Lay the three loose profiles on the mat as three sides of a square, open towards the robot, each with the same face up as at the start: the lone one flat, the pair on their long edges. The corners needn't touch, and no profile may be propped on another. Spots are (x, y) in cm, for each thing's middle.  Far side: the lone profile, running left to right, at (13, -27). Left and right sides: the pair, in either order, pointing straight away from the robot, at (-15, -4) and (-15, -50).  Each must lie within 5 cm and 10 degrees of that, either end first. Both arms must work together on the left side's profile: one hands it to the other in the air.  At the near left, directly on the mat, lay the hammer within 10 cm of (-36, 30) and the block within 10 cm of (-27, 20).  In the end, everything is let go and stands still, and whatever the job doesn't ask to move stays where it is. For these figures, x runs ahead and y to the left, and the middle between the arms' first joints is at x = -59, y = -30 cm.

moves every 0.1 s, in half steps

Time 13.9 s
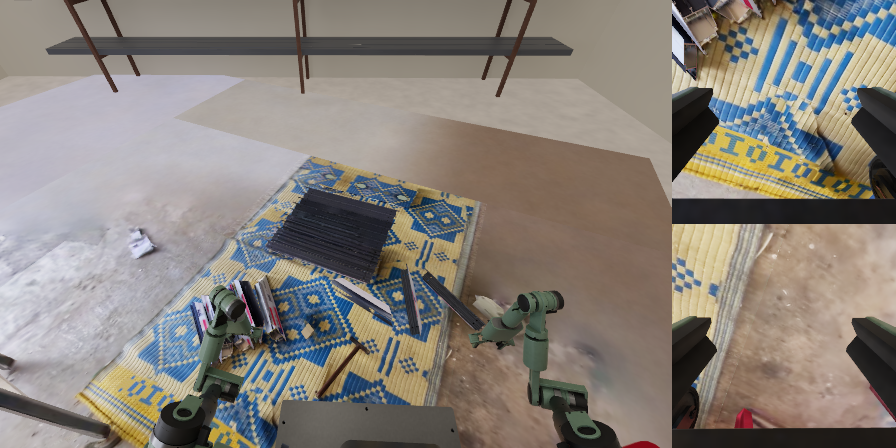C546 R635783357500600501600500492078e651758311 L407783366500600500600500496078e390759324

L508502504500502500500e501500502
R492498506 L527510509498508501500e508498507
R492498506 L559518521497516500500e517494512
R494498502 L589526528498524497500e525492519
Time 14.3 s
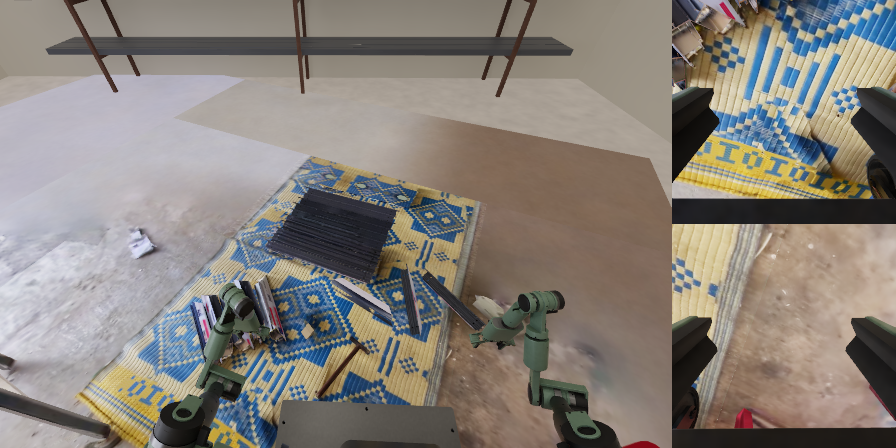C546 R635783357500600501600500492077e651757311 L417786370502600500599498487077e392758326

R497498502 L619536530498530497500e534488525
R495498504 L638544523495532496500e542484529
R497498502 L654552514495534496500e549482531
L662562505495536496500e553478533
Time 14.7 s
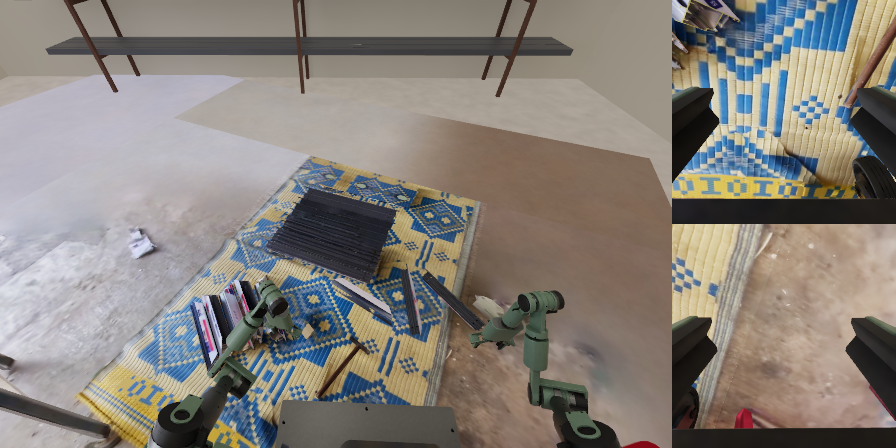C546 R635783357500600501600500492077e651758311 L449795375506600496593493463077e402754332

L664572491493536498500e558474534
L655578480494530499500e561472531
L643582474496526501500e565472529
L622590472497524502500e565470526
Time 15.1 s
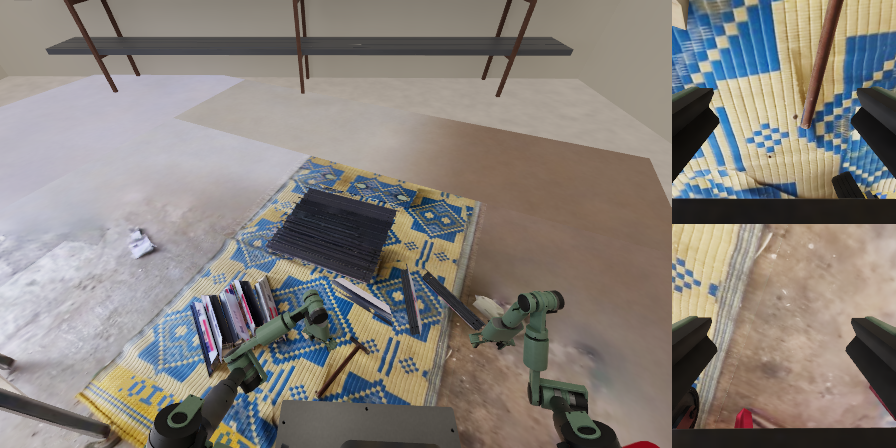C546 R635783357500600501600500492077e651758311 L483812371506599490582490444077e415748339

L605590476500520503500e565468523
L583588484502516506500e565468519
L564580494505512506500e562470516
L549574508508508504500e554472512
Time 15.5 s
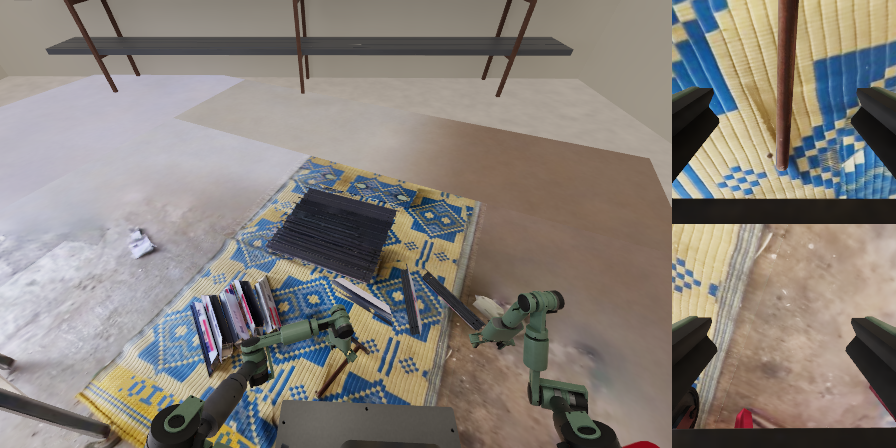C546 R635783357500600501600500492077e651757311 L501830368503600492576492436077e428742343

L532564519509506506500e546474508
L521550524511504504500e542478506
L515540526510502503500e532482503
L505528524507502502500e524488502
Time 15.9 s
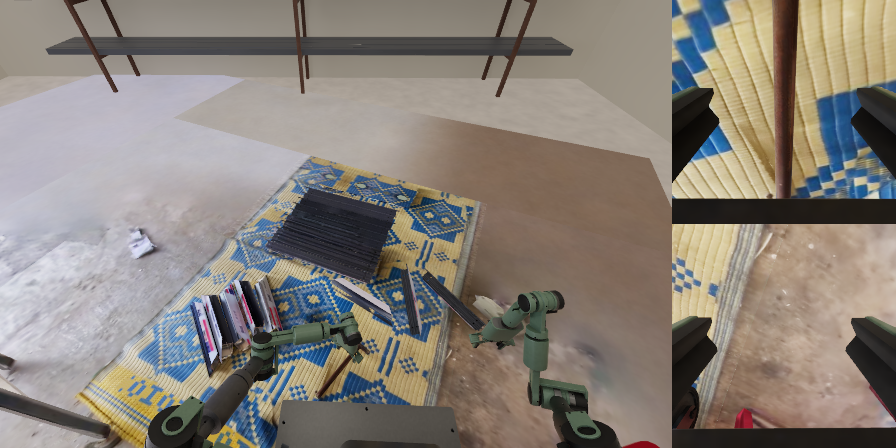C546 R635783357500600501600500492077e651757311 L507840373502600498575498434077e436737344

L499516516e513494500
L495508506e506498498
L493504500
L491504502
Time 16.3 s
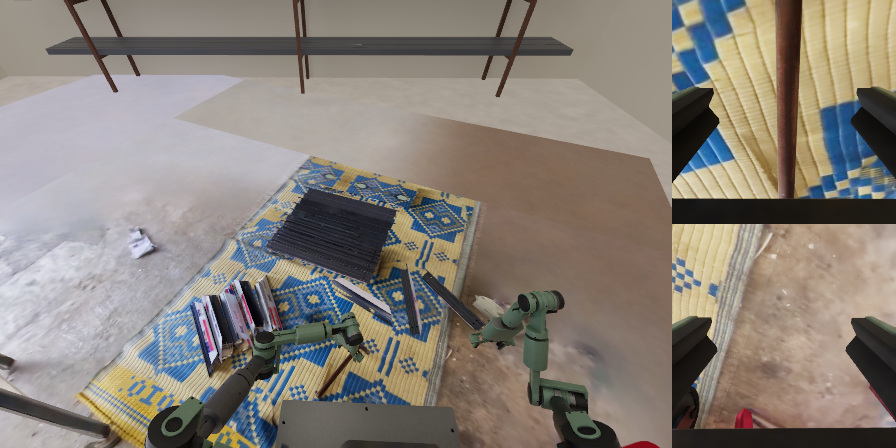C546 R635783357500600501600500492077e651757311 L507841374502600499575498433077e438737344

L491504502
L492504499
L494502499
hold
L500512500501500502478
L504524499501498502478
L508528497500498500485
L506522498
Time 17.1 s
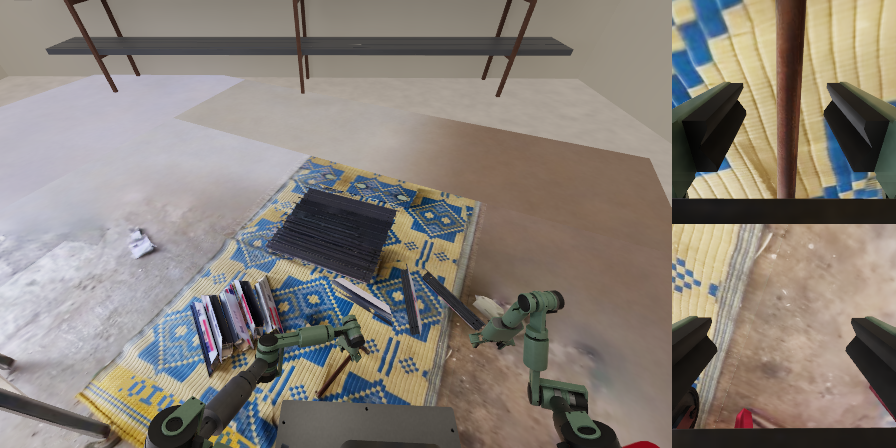C546 R635783357500600501600500492077e651757311 L508845374500600500575500434052e441738342

L502522499500500500505
L502526499
L500528497
L500528497
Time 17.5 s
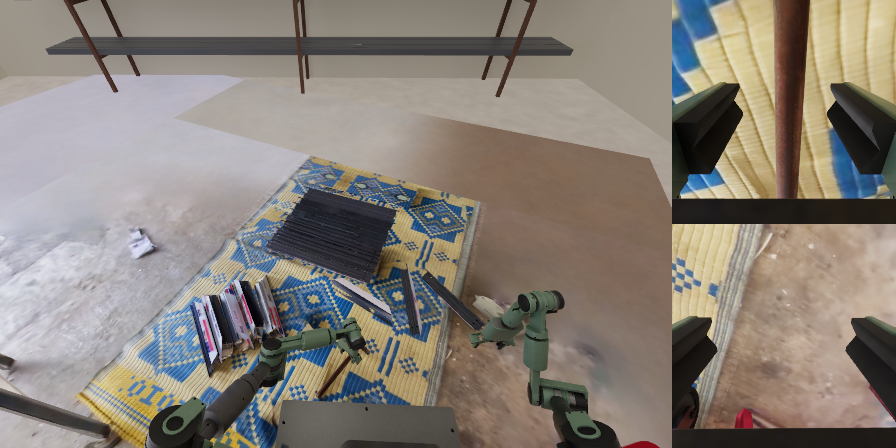C546 R635783357500600501600500492077e651757311 L508850374501600500575500434054e444739340

L499528498
L500520497e509496498
L502508499500500500460e504492505
L501500502500500500460
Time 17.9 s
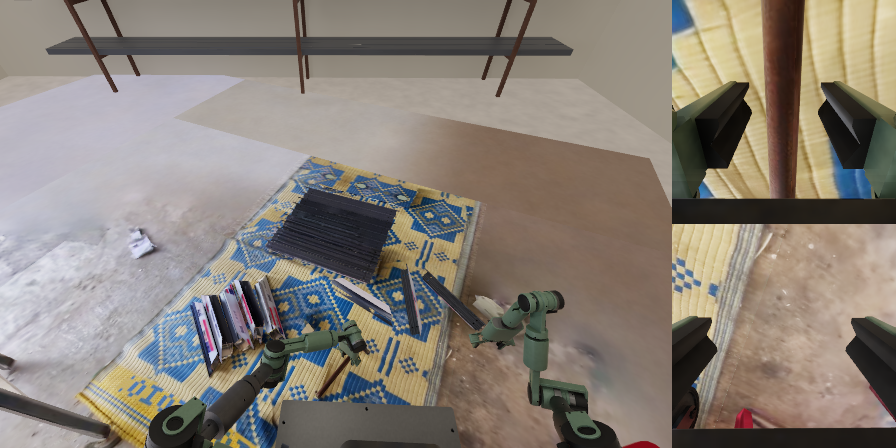C546 R635783357500600501600500492077e651757311 L508855373501600500575499434034e446740339

L500500500500500500460
L500500500500500500477
L500500500500500500482
L500500500500500500482
L500500500500500500482
L499488498
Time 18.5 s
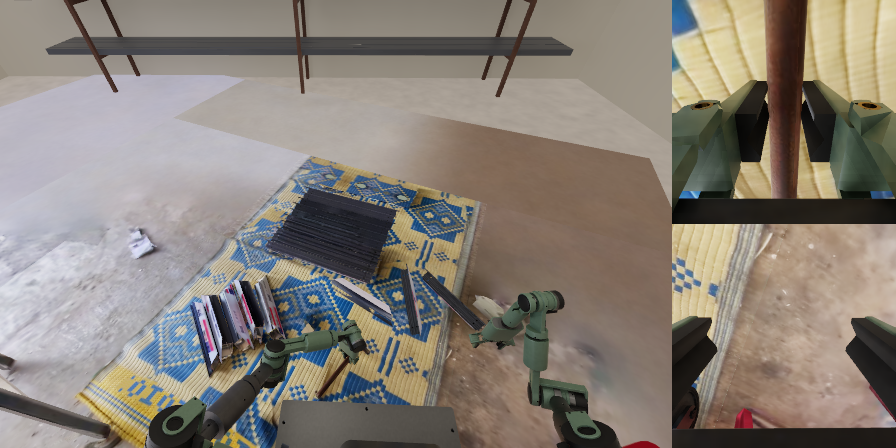C546 R635783357500600501600500492077e651757311 L508854373501600500575499434020e446739339

L500476500
L501470502
L500472503
L498482501
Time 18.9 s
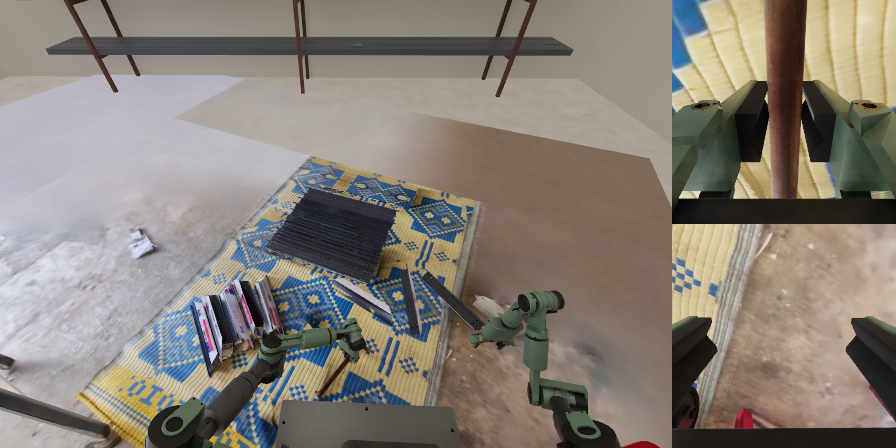C546 R635783357500600501600500492077e651757311 L509849373501600500575499434020e443737342

L498482501
L500474500
L501472502
L500472503
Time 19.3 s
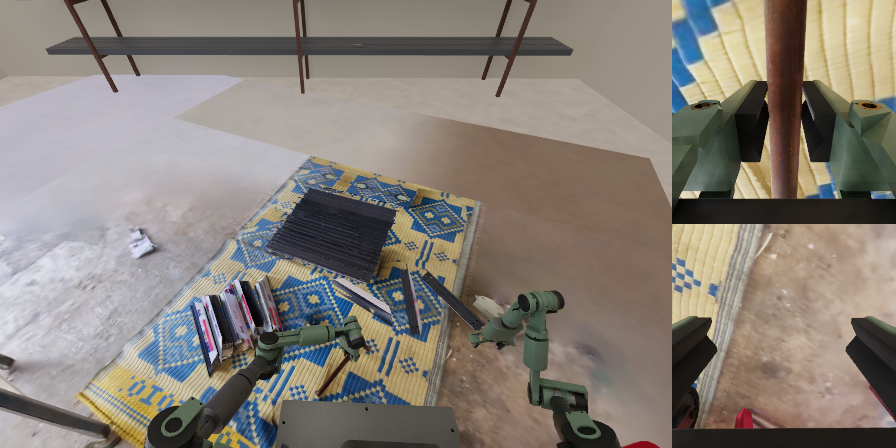C546 R635783357500600501600500492077e651757311 L509844373501600499575499434020e441736344

L498482501e492482516
L500494503e497486510
hold
hold
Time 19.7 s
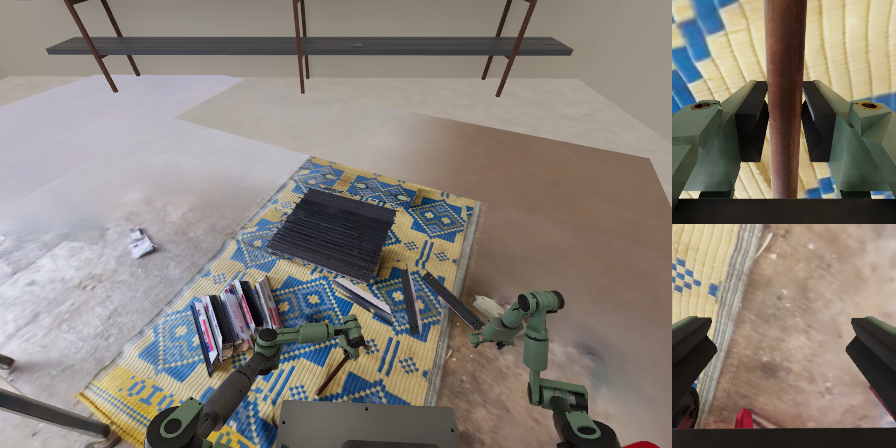C546 R635783357500600501600500492077e651757311 L508842373500600500575499434020e440734345

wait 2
L500500497e497502500
L505500486498502497490e492508496
L506502475494502495490e487518492
L508504464492502493490e483526488
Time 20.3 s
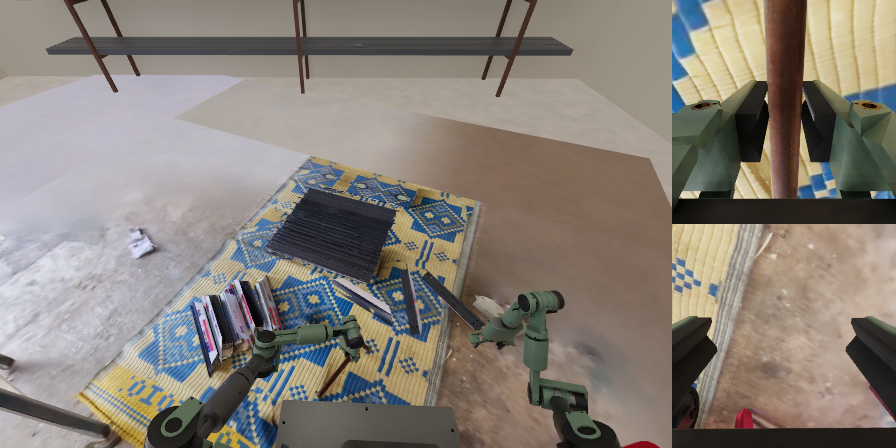C546 R635783357500600501600500492077e651757311 L510842370503600497574495433020e438736344

L510504457491502492490e477534483
L510502454489500488490e472542476
L509498453488500487490e465548471
L503496455489498486490e461552465
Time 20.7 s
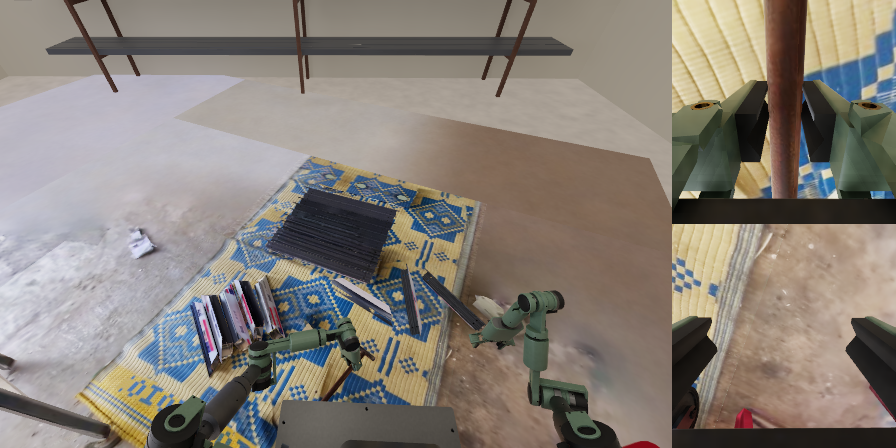C546 R635783357500600501600500492077e651757311 L512842360513599489573483433020e432745339

L497494462491494484490e454556460
L487492472491492484490e451558452
L473492485492490483490e450560445
L458492494493484485490e444560437
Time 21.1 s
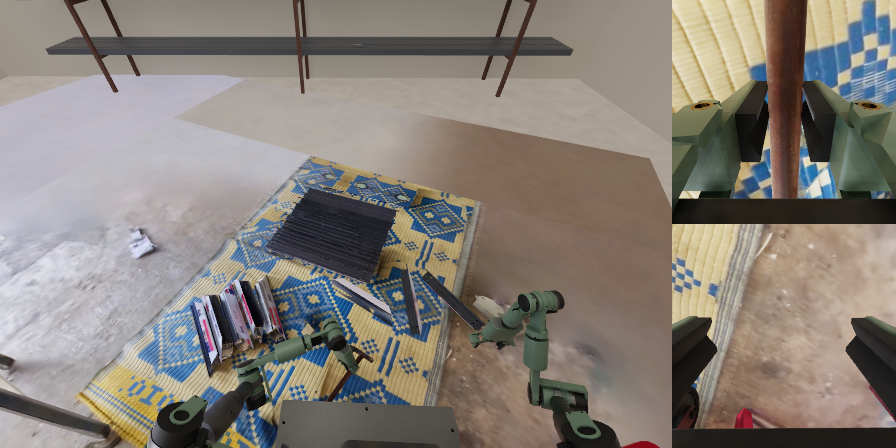C546 R635783357500600501600500492077e651757311 L510839356524596485573472438020e423756330

L439492506496478488490e444558430
L415500514497476490490e443556422
L393506518498472491490e442552414
L371512522500468497490e446546413
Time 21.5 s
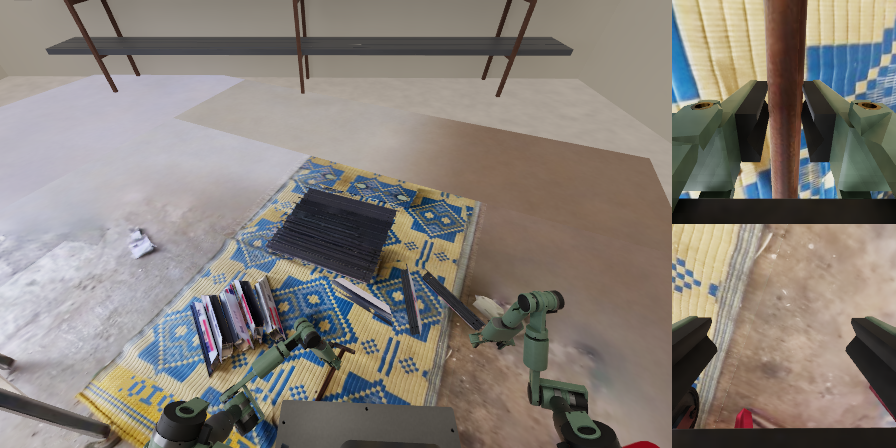C546 R635783357500600501600500492077e651757311 L490838361535593490582464454020e410768312

L345518517498466501490e447540407
L324524506499464506490e449534406
L307526494498462511490e449528403
L295526478498462514490e455520404
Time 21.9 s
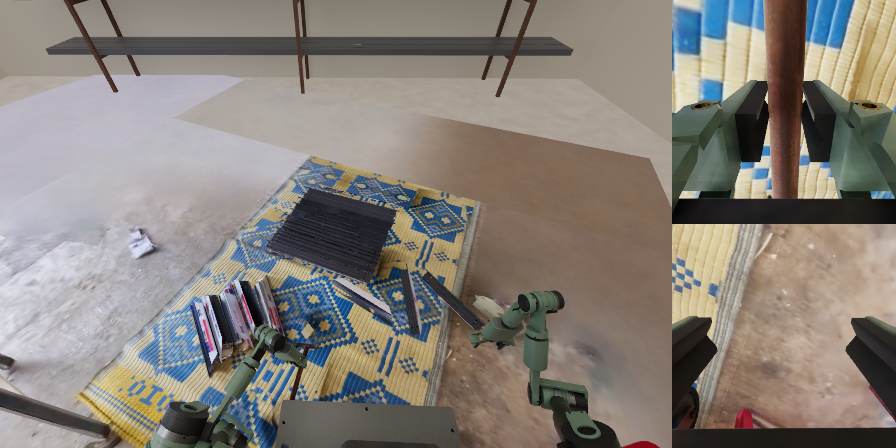C546 R635783357500600501600500492077e651757311 L451842363532595499593469478020e399775292

L290524461498462517490e459514406
L289520444495462519490e461508409
L295514432493464520490e466504415
L305504425495466519490e469500420
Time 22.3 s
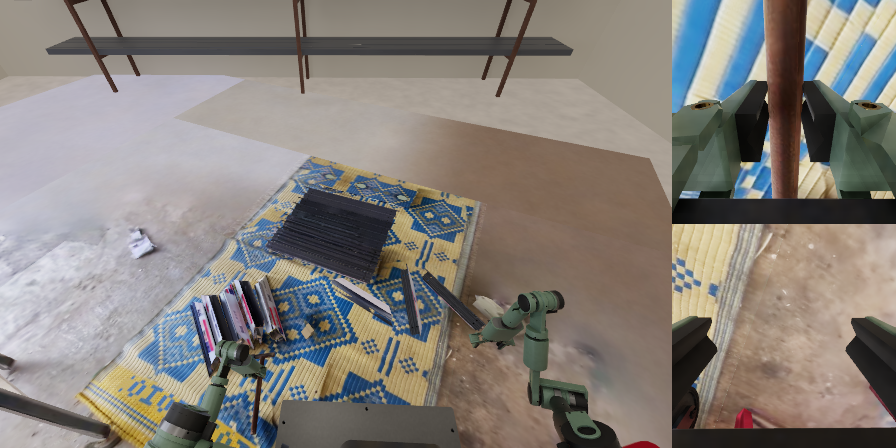C546 R635783357500600501600500492077e651757311 L411845353519598503598480503020e392777275

L323498419495470519490e474496427
L344494417495472519490e480494437
L371492422495476516490e484494447
L398490435494482512490e487494460
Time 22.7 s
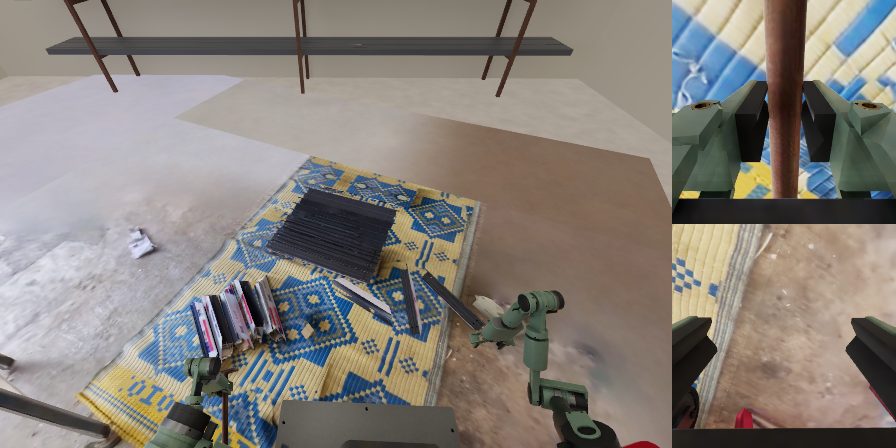C546 R635783357500600501600500492077e651757311 L375844335505600502597495525020e387776261

L427490450494488509490e489494473
L460494470498494507490e494496482
L486498488e498498491
hold
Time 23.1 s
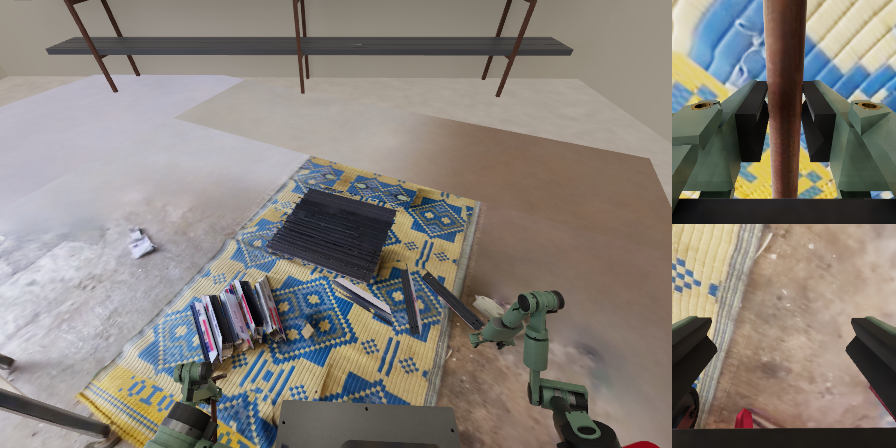C546 R635783357500600501600500492077e651757311 L368843330501600500596499529020e386776257

hold
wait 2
L500512500
L500524500
L499528498
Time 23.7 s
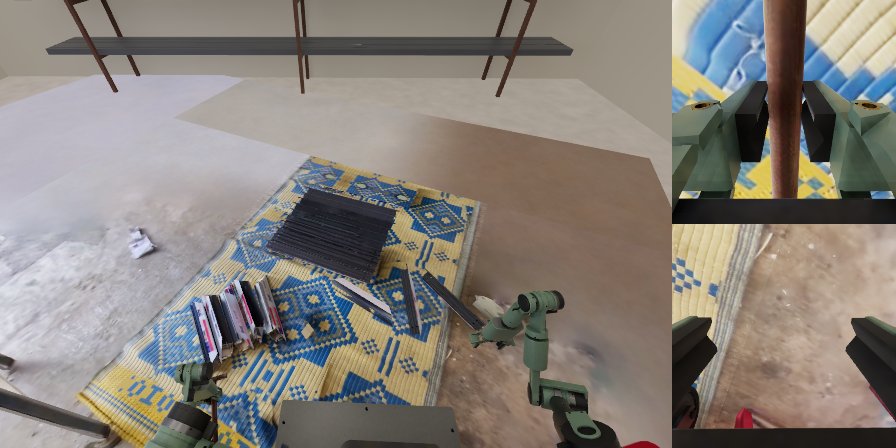C546 R635783357500600501600500492077e651757311 L368846330501600500596499529020e386776257

L499528498
L500528500
L500528500
L500528500
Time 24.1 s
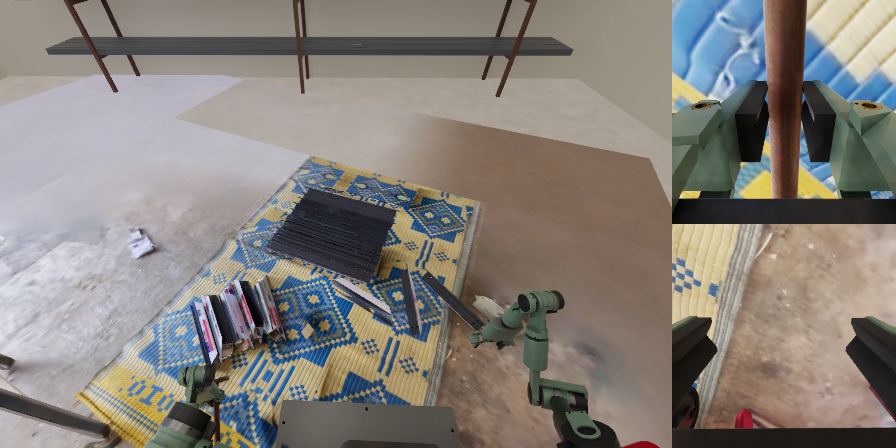C546 R635783357500600501600500492077e651757311 L368851330501600500596499529020e387776256

L499520498
L500508500500500500514
L500502500500500500514
L499500498500500500513
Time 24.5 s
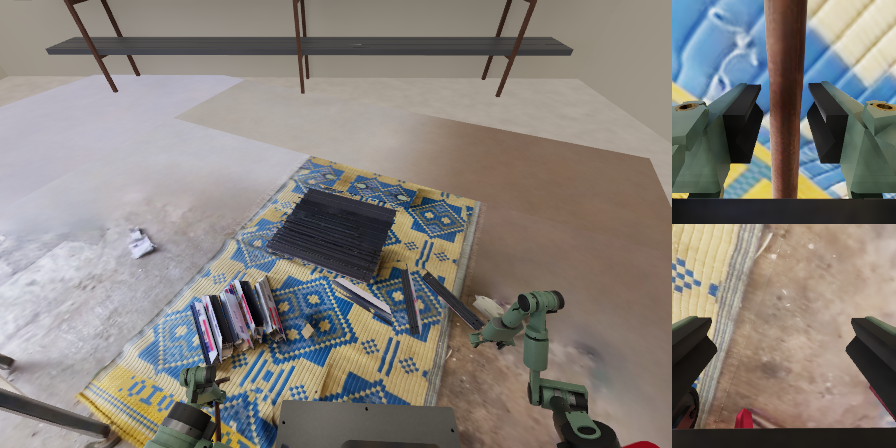C546 R635783357500600501600500492077e651757311 L368854330501600500596499529028e388776256

L500500500500500500505
hold
hold
hold
L500488500500500500540
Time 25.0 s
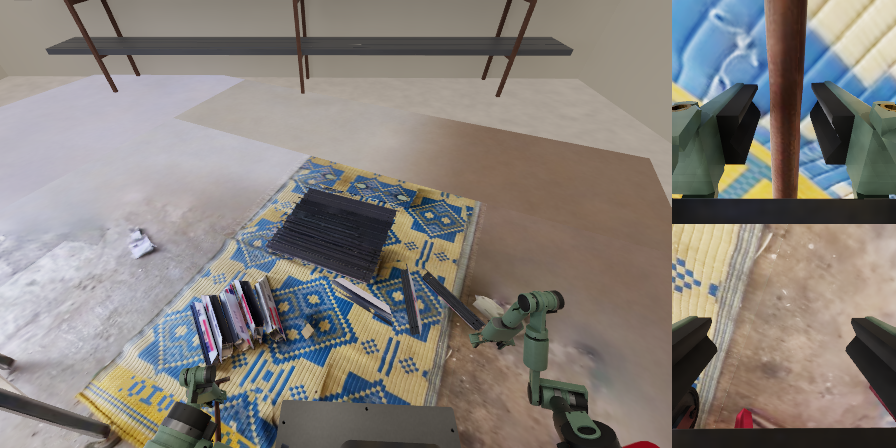C546 R635783357500600501600500492077e651757311 L368853330501600500596499529037e388776256

L500476500500500500540
L500474500500500500533
L500474500500500500514
L498478501
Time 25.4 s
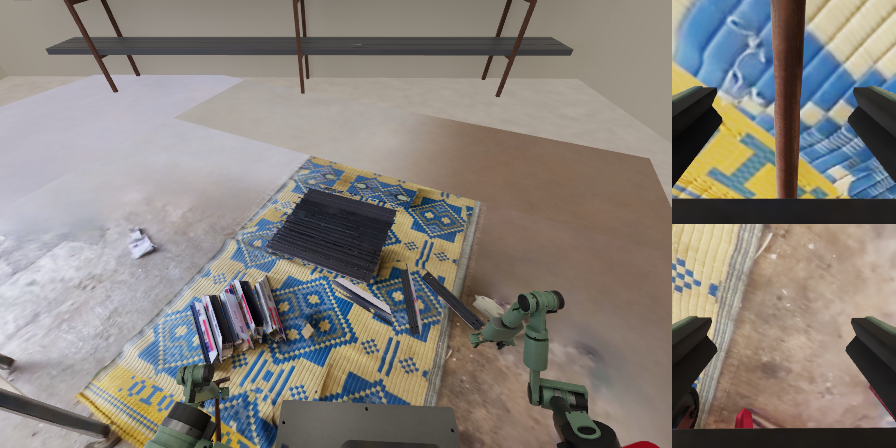C546 R635783357500600501600500492077e651757311 L368848330500600500596499529075e387776256

L500478500
L500474500
L500472500
L500472500
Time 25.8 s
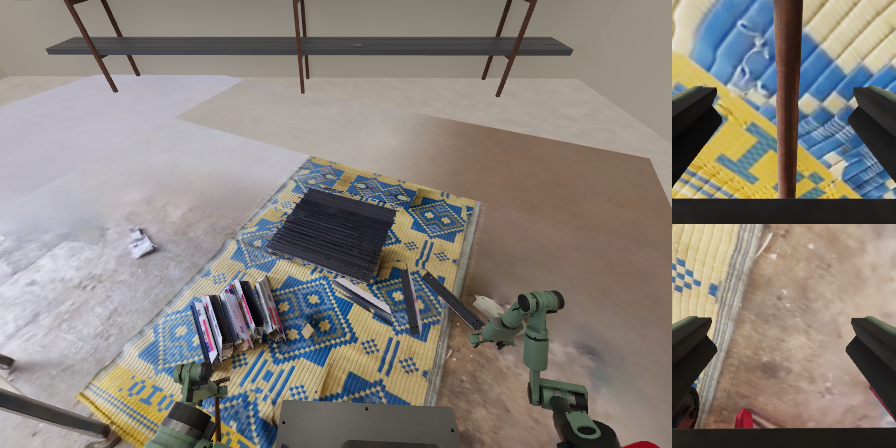C546 R635783357500600501600500492077e651757311 L368842330500600500596499529075e386775257

L500478500
L500490500
hold
hold
